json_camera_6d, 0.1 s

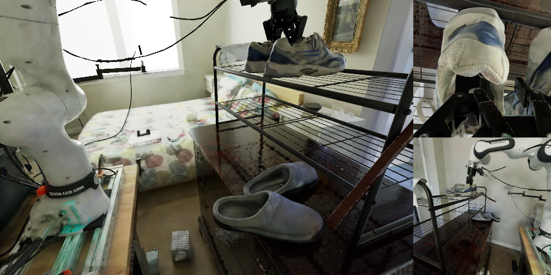R 238 -266 624, 22 82 54, -51 -37 78, 43. Camera 427, -7 -91 -42
{"arm": {"position": [0.238, -0.266, 0.624], "rotation": [-0.834, 0.441, -0.331, -0.506, -0.375, 0.777], "gripper": 0.043}}

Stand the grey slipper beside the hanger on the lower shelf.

{"arm": {"position": [0.238, -0.270, 0.621], "rotation": [-0.833, 0.444, -0.330, -0.507, -0.375, 0.776], "gripper": 0.044}}
